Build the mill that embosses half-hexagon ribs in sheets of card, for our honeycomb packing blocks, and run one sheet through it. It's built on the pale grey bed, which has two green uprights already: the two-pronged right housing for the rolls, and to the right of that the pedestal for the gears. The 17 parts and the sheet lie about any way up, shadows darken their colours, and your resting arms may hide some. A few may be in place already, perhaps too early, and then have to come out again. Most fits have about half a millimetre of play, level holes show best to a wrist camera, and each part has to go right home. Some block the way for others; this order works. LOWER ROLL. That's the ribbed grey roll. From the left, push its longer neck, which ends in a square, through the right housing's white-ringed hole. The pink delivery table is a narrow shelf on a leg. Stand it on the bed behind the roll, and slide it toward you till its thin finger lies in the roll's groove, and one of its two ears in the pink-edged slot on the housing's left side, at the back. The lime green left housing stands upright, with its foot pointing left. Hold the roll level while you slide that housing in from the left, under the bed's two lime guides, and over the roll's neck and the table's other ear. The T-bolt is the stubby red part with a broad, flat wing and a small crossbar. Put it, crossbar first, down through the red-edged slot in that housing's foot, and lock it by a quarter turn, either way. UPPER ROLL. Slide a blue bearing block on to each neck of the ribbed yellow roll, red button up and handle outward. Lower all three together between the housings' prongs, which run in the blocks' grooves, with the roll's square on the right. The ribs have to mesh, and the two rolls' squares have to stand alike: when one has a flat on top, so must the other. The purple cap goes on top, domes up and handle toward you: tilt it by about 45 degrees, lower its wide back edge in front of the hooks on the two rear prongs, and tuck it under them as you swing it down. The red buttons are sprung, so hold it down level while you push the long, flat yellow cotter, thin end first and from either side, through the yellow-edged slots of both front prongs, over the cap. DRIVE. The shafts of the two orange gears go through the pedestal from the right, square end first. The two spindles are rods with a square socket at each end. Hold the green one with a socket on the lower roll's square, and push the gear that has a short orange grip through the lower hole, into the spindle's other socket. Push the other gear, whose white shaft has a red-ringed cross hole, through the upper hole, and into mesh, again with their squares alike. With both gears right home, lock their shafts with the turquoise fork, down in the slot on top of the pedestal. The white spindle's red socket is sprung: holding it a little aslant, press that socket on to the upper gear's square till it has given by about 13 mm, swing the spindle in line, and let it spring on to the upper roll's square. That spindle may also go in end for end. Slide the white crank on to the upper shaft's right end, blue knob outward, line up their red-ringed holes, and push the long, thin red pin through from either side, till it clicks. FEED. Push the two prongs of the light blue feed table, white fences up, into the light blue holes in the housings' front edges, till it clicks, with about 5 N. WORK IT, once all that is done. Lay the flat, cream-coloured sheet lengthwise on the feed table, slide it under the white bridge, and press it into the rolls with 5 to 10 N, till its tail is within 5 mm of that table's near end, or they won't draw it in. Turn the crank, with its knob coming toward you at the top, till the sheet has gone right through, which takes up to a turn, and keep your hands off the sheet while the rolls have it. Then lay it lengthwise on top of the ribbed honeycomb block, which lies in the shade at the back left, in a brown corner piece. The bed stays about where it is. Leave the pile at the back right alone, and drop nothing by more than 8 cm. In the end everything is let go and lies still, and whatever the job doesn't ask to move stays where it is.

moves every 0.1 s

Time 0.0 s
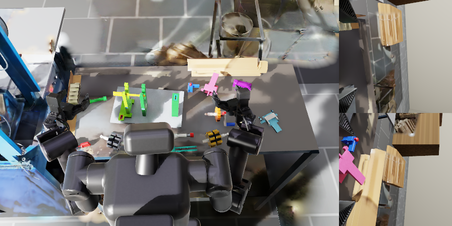C559 R562779458472527592596499529103e558806337 L396779455522526594597500477103e412808338

R500491499 L500490500
R500481499 L501481499
R500475494498496496500 L502475497499504506500
R501476488495492492500 L503477495496508511500
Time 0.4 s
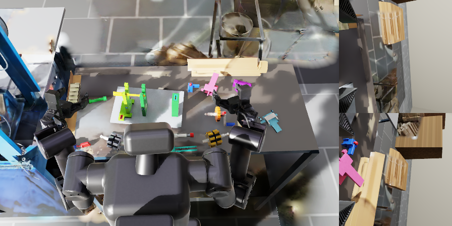C559 R561774456469531590594499533103e565803341 L396774453524530592597502474103e404806342

R504479486494490488500 L501481494494510514500
R504483487493489487500 L502484495494511516500
R504488487492489486500 L501487495493511516500
R505489487491489486500 L501489494491510516500
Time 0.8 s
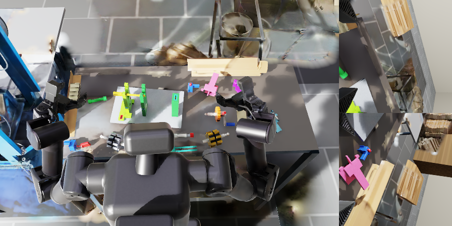C559 R561769450461547579586487549103e586790345 L398769451530545584589517458103e382794346

R504490487491489487500 L500489494491510515500
R504489487491489487500 L500488494491511515500
R503490486491489487500e538449499 L499489494490511515500
R504490486491489487500 L499488494490510515500
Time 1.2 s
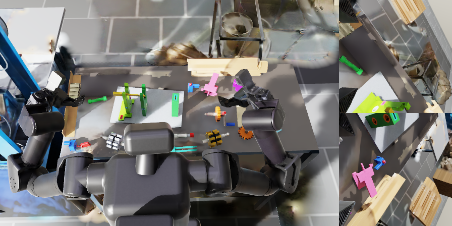C559 R561765444459564565573481566103e602771347 L399765447533562571577527442103e365775349

R507489487492489486500 L499488494490510514500
R505491487491489487500 L499487494490510514500
R504492486491489487500 L499487494490511514500
R504491486491489487500 L498486494491511513500
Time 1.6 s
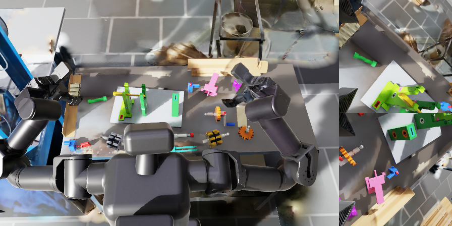C559 R562762437462579548557479579103e611750346 L400763444530578555560529426103e356754353

R504491486491488487500 L497485494491510513500
R505490487491488487500 L498485494490510513500
R505489488491489487500 L498482495491510512500
R505488489491489487500 L499481496491511512500
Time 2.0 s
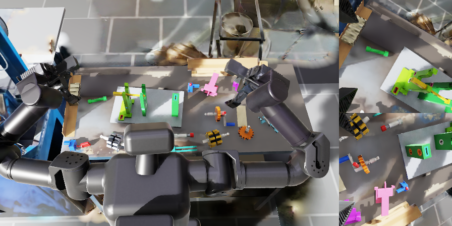C559 R563758431470590531538482591103e612729345 L400760441523590536543524413103e354739357

R507485493491489487500 L500483497493509509500e504476514
R508485497491489487500 L502487499495507506500e503480510
R508489505491490487500e482445511 L500488499496506506500
R506494511491489487500 L501490499496506506500
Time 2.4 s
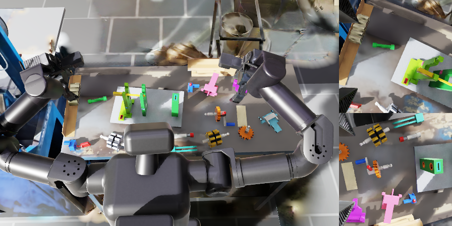C559 R565752431483597515519488597103e607705346 L401757439517595525531519407103e355731361

R504497514491490488500 L502489496494508507500
R503499513491491490500 L501487496493508507500
R502499510493493492500 L500485498495507507500
R502500508495495494500 L500486498495507506500
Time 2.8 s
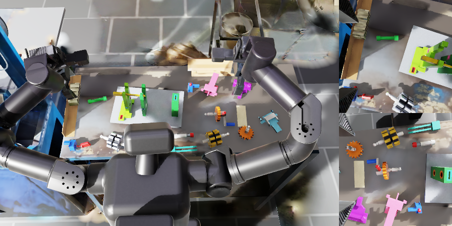C559 R566751436494600504506497600103e599693354 L401755437510599513519511402103e357720363

R502499507496496495500 L501488497494507506500
R502500506497496495500e485484509 L500489497494507507500
R501500504498497496500e488486504 L500490498496505505500
R502499502 L500491498496504505500
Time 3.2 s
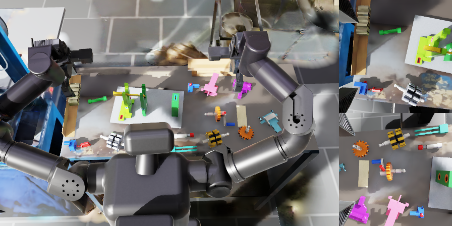C559 R566751437500600500501500600103e595689357 L402752436504600504510503401103e360711364

L501492497495506505500
L500494498497504504500
L499496500
hold
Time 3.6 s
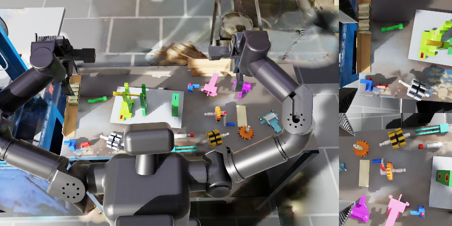C559 R566751438500600500501500600103e594688357 L402751435500600500505500400103e363706364

hold
hold
R499505504500496500500 L508502502500501498500
R497510509501492499500 L516504505500502496500
R496514514502489498500 L525507509500503494465
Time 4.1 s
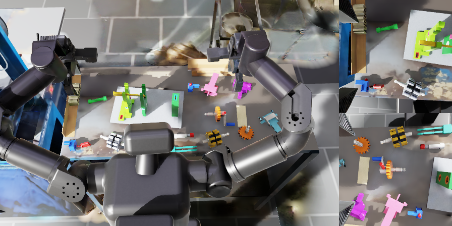C559 R566753440501600501493499600103e594689359 L406751436504600500503500400101e364705366

R495516516502487497500 L532510511499504493465e511492512
R496515514501488498500 L529510510499504494470e511490511
R496515514501488498486 L527508511500503495460
R496515516502488498486e494500512 L531508512500504494461
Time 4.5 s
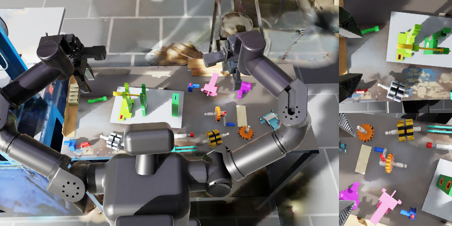C559 R564759446504600504475497597098e593691364 L419754440514599499498499400055e367703370

R495515515501489498488e493500512 L530510510500504494469
R496515515501488497482 L530512510500504494484
R495517517502486497487 L532513511499504493494
R495515514502489498490 L527512509499504494500
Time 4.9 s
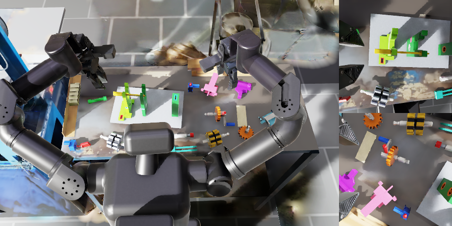C559 R562765452507600507458496591079e591692369 L431758444523597498492499400032e371705376

R495517516502488498484 L523515507499503496500
R494519520502484497487 L522519506500502497500
R493523521502482496478 L515519502
R493523522502482496484 L507516499
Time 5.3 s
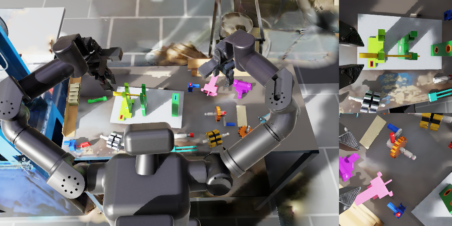C559 R560773460509599513438496578060e588694376 L438764446526597497490500401032e373707380

R493523521501482497486 L503509499
R493523522502482497493 L501504500
R493524522502482497500
R492523521502482497500
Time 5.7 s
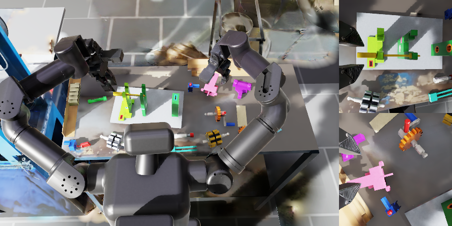C559 R557781469510598518419497559050e583698384 L438766446526597497490500401032e373708380

R493523521502483496500
R494522519502485497500
R495515512501490498500
R498513509500494499500
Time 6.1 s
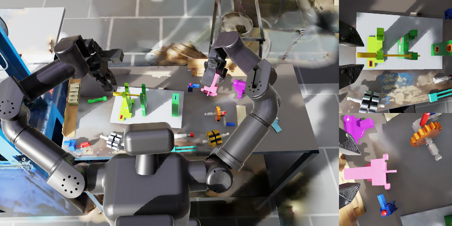C559 R555789476510597522410499543050e578702391 L438766446526596497490500401032e373708380

R497512509500496500500
R498513508500497499500
R498510506
R498507505501498500500
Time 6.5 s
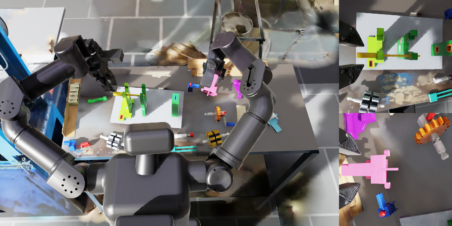C559 R555793479510597523408500539050e575705394 L438766446526596497490500401032e373708380

R499505504
R500505502
R500506502
R500507502
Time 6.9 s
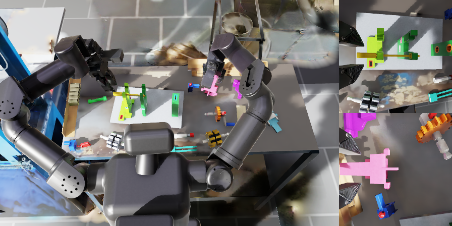C559 R555795479510597523408500538050e575706395 L438766446526596497490500401032e373708380

R500506502
R500503502
R500501502
hold
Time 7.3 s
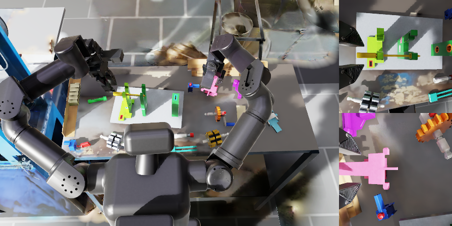C559 R555797480510597523408500538050e575707395 L438766446526596497490500401032e373708380

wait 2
R500503502 L501503500
R501506503 L502507500500499501500
R501511504 L503512499
R502513505 L504514498
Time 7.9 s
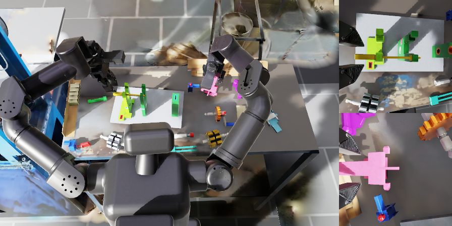C559 R555800481509597524408500538050e574708396 L439768447525597498491501400032e373708381

R501510503 L503511498
R501508502 L502509498
R500508502 L502509498
R500508501 L502510497
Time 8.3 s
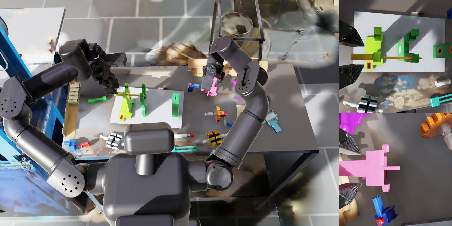C559 R555803482510597524408500538050e573710397 L440772447525597498491500400032e373710382

R500507501 L502509498
R501507502 L502508498
R501508502 L502508498
R501506501 L501507498
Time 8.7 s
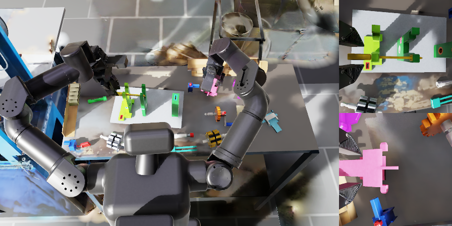C559 R556806483509597523408500538050e573712398 L441775447525597498491500400032e373710382

R500503500500499500465 L501504498499500501468
R500501501500500500465 L500502498499500501468
R500500500500500500474 L500501498499501500478
R500500499500500500487 L499500500500500500489
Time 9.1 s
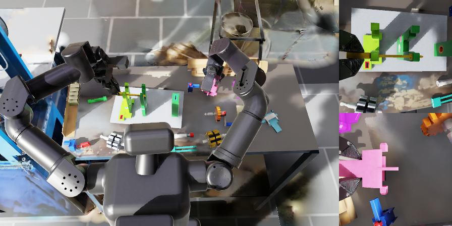C559 R556806483509597524407500538030e572712399 L441775446525597497490499400012e373711383

R500500499499500500486 L499500500500500500489
R500500499499500500486 L499500499500500500489
hold
hold
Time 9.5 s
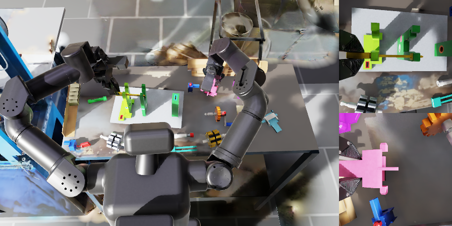C559 R556806483509597523407500538030e572712399 L441775446525597497490499400012e373711382

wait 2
L498500500
L497500500
L495500501
L495500500
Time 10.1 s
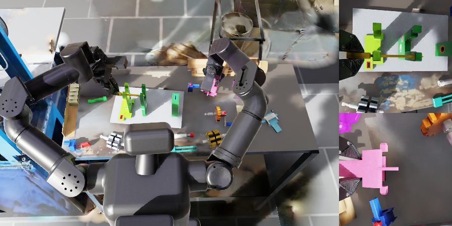C559 R556806483509597523407500538030e572712399 L440775446525597497490500401012e373711382

L495500500
L495500500
L494500501
L492500501
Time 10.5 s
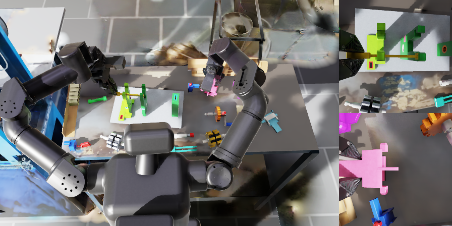C559 R556806483509597523407500538030e572712399 L438775446525597497490500401012e372711381

L494500500
L494500500
L494500501
L493500501
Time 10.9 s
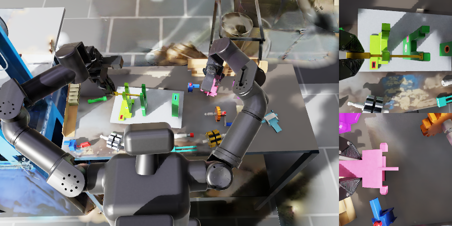C559 R556806483509597523407500538030e572712399 L435775447525597497490500401012e371712380

L493500501
L492500500
L493500500
L493500501
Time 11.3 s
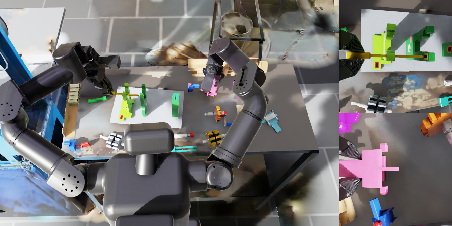C559 R556806483509597523407500538030e572712399 L433775447525597497490500401012e370712379

L493500501
L493500501
L493500501
L492500501
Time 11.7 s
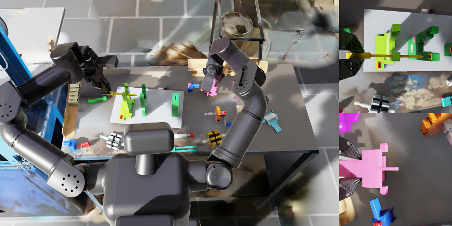C559 R556806483509597523407500538030e572712399 L430775447525597497490500401012e369712378

L493500500
L493500500
L492500501
L493500501
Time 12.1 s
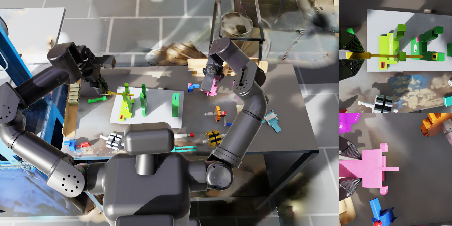C559 R556806483509597523407500538030e572712399 L428775447525597497490500401012e368713377

L493500501
L492500501
L493500501e496506498
L493500500e496507498
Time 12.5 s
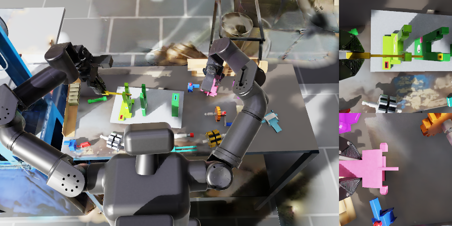C559 R556806483509597523407500538030e572712399 L425775448524597497490500401012e367714376

L494501500
L494500500
L494500501
L493500501
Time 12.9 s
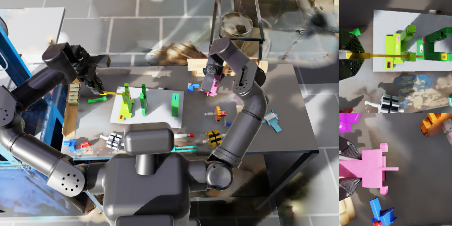C559 R556806483509597523407500538030e572712399 L423775448525597497490500401012e366715375

L494500500
L494500500
L493500501
L493500501
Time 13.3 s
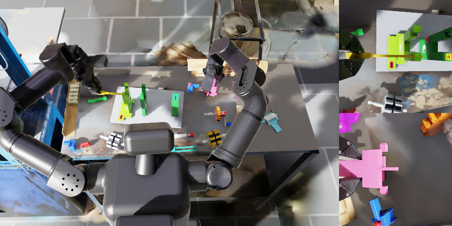C559 R556806483509597523407500538030e572712399 L420775448525597497490500401012e365716374

L493500501
L493500500
L494500500
L493500501
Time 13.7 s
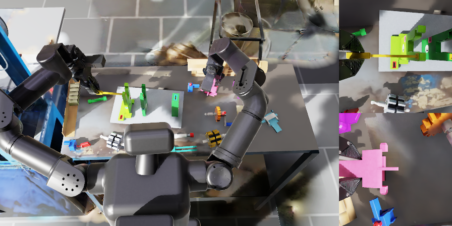C559 R556806483509597523407500538030e572712399 L418776448525597497490500401012e364716374

L492499501
L493500501
L494500501
L493499500
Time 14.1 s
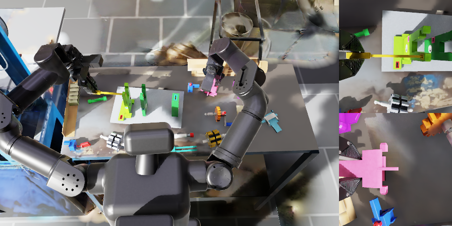C559 R556806483509597523407500538030e572712399 L415776449525597497490500401012e363717373

L494499500
L495499501
L495499501
L497499501
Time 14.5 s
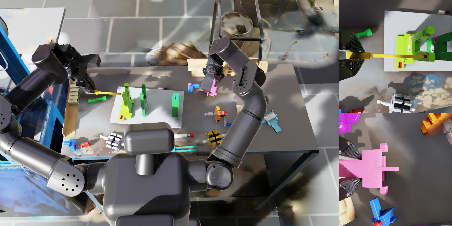C559 R556806483509597523407500538030e572712399 L413776449525597497490499400012e363717372

hold
hold
hold
R500491500 L492501501
R500481500 L484503502
